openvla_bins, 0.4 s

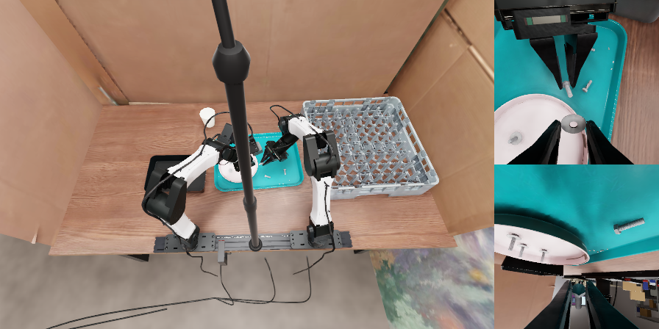R 75 -10 1043, -63 62 46, 55 78 -29, 10. L 18 -11 976, 62 21 76, 33 81 -49, 20. Camera 989, -2 -49 -87

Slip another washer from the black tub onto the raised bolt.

128 129 128 128 128 128 0 135 128 130 128 128 128 27
